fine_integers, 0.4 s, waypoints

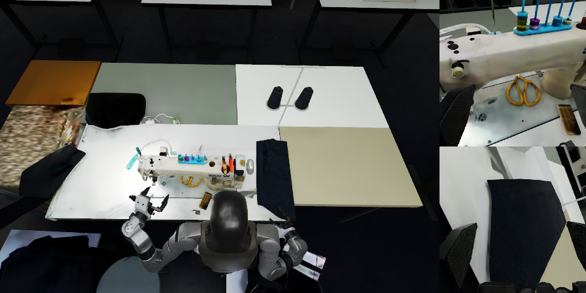R 128 -236 63, 85 39 -34, 49 -38 78, 81. L 161 284 260, 90 -35 -27, -35 -93 3, 82. Camera -112 42 1145, 49 0 -87, 2 -100 2
12801,-23562,6348,17787,15245,15786,8083,16143,28368,25984,22962,-3939,17271,8220

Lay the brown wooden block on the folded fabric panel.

17071,-19653,6399,20140,18000,11170,8215,16142,28366,25988,22964,-3944,17273,8220
